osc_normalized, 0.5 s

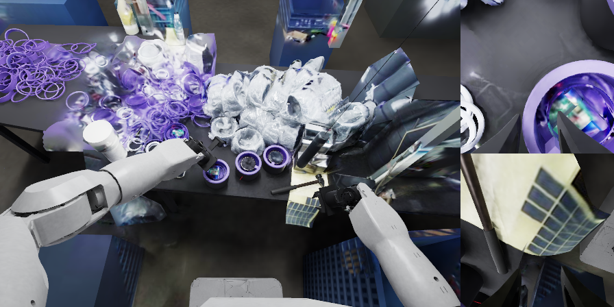R 445 -300 93, 20 25 -95, -93 -25 -26, 35. L 618 135 91, 24 -24 -94, -71 -70 -1, 33. Base. Head 0 60. Camera 160 59 977, 50 -1 -87, 1 -100 2

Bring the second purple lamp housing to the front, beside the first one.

[0.000, 0.000, 0.000, 0.000, 0.000, 0.000, 0.19, -0.127, 0.250, 0.345, -0.003, -0.019, 0.012, 0.25, 0.000, 0.000, -0.001, 0.000, 0.000]
